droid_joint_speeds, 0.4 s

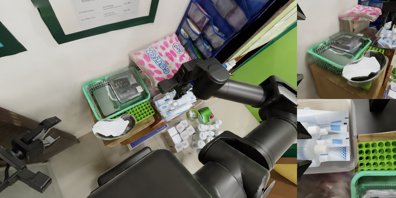R joints 41 -85 -33 -140 5 51 87, 298 -367 148, -6 1 -100, 100 -5 -6, 35. L joints -66 87 -80 -130 -16 -19 -18, 374 142 217, 39 -77 -51, -22 46 -86, 88. Camera 171 -8 750, 25 -34 -91, -51 -84 18

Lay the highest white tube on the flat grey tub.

[0.45, -1.11, -0.78, -0.32, -1.80, 0.88, -1.34, 1.00, 0.00, 0.00, 0.00, 0.00, 0.00, 0.00, 0.00, 0.17]
